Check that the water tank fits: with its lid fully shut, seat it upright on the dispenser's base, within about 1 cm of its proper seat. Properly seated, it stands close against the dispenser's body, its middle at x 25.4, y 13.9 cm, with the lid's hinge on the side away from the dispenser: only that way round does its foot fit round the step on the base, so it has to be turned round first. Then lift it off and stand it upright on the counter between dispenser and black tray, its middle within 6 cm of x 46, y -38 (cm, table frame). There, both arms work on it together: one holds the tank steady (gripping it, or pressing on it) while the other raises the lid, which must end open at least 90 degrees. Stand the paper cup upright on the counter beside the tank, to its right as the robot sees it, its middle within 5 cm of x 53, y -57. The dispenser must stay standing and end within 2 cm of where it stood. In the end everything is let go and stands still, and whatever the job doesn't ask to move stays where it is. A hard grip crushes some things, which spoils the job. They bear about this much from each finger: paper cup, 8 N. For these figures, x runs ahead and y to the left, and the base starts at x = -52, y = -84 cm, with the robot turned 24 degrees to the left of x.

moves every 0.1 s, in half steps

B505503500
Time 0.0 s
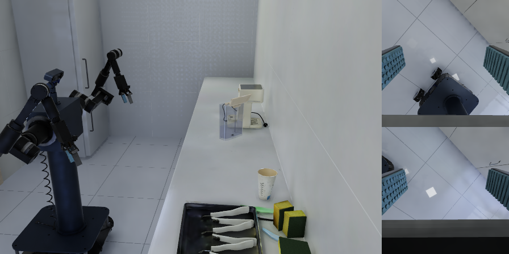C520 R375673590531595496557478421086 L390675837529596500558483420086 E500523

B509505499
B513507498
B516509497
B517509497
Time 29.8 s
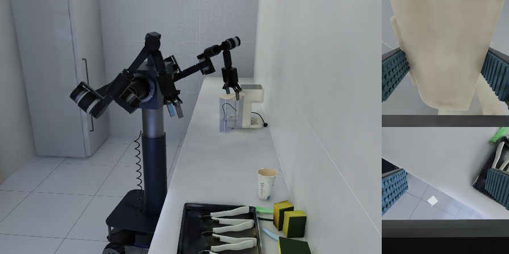C520 R485631626530595491543478412085 L568650785519597516435501576069 E500523

L500484500
L500488500
L500492500
hold
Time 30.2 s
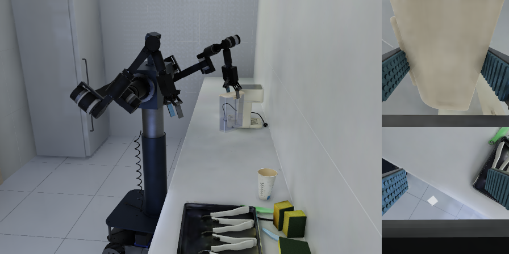C520 R485631626530595491543478412085 L568648785520597516435501576069 E500523

hold
hold
L497498505500504500490
L496498509500508500490
L494498516500518500490
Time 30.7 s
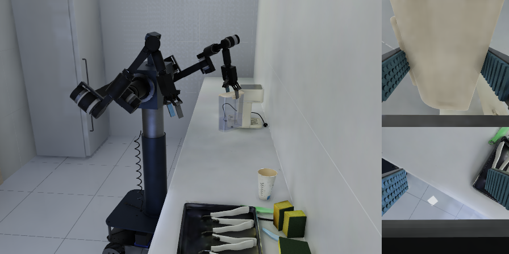C520 R485631626530595491543478412085 L567648786520597515440500580069 E500523

L489498523500524500490
L494498516500514500490
L496498516500514500490
L491498521500524500490
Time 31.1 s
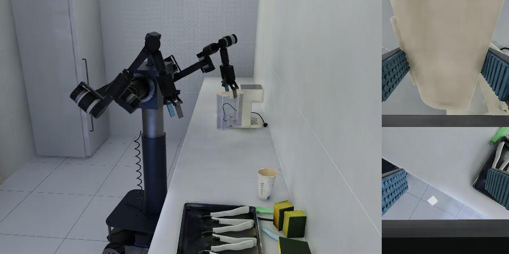C520 R485631626530595491543478412085 L566648789522597512450500587069 E500523

L490498525500524500490
L492498525500522498490
L492498525500524498490
L492498525500524500490
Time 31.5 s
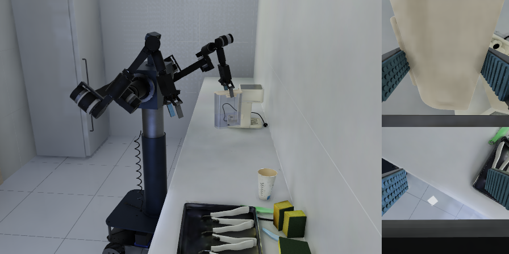C520 R485631626530595491543478412085 L563648795525597508470500595069 E500523

L492498525500524500490
L492498525500524500490
L494498524500522500490
L494498524500522500490
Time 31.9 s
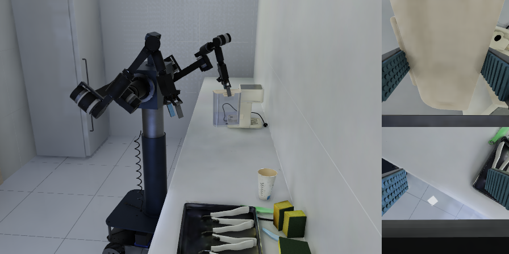C520 R485631626530595491543478412085 L561648800525597503489499599069 E500523

L492498527500524500490
L494498526500524500490
L496498526500524498490
L494498526500524498490
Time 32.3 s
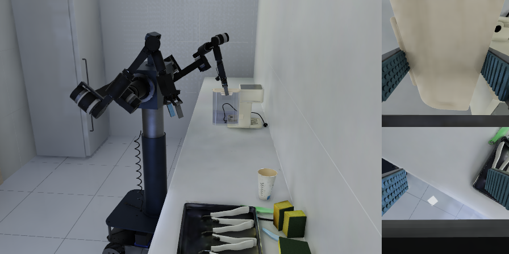C520 R485631626530595491543478412085 L560648806526597498508499600069 E500523

L494498526500522500490
L496498526500522500490
L498498525500524500490
L497498523500522500490
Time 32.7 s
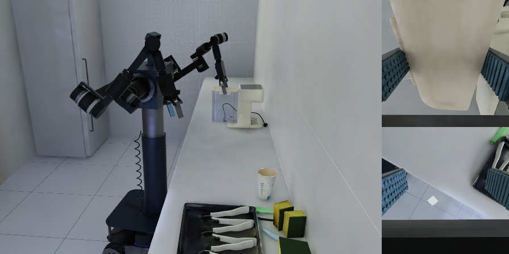C520 R485631626530595491543478412085 L559648811525597495525499597069 E500523

L498498525500522500490
L498498527500524500490
L498500525500524500490
L498500525498524500490
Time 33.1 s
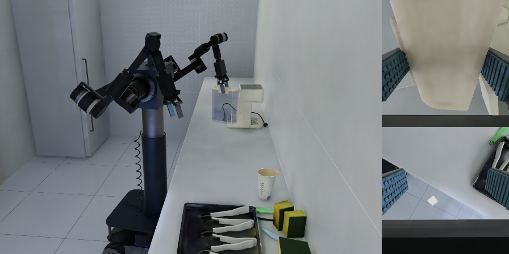C520 R485631626530595491543478412085 L559648817524597490545498589069 E500523

L500498525498524500490
L500498525500522500490
L500498527500522500490
L502498526500524500490
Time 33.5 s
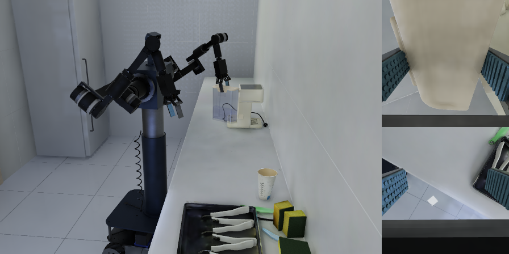C520 R485631626530595491543478412085 L559647822522597486559499581069 E500523

L504498524500522498490
L502500524500522500490
L502500526500524500490
L504498526500522500490
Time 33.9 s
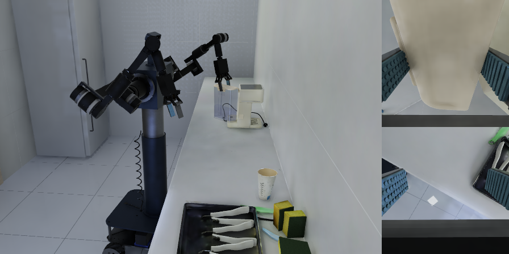C520 R485631626530595491543478412085 L559647828519597482575498566069 E500523

L506498525500522500490
L506500525500524500490
L506500523500524500490
L506498523498524500490
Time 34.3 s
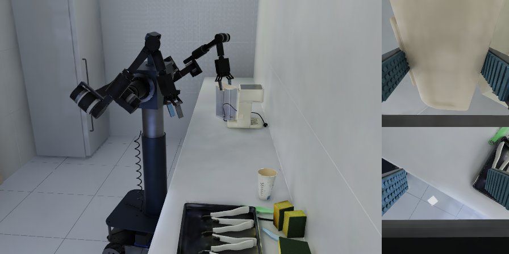C520 R485631626530595491543478412085 L561647834515597479586498551069 E500523

L506498525498524500490
L506500523500522500490
L508500523500522500490
L510500522500522500490
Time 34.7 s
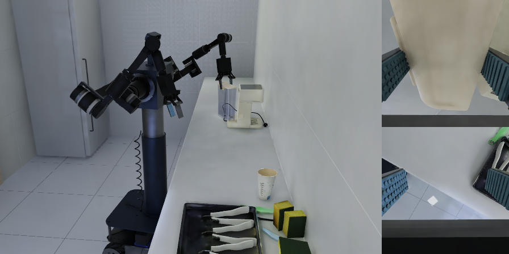C520 R485631626530595491543478412085 L562647838512597476593498536069 E500523

L509500520500520500490
L505498511500512500490
L505498511500512500490
L507500513500516500490
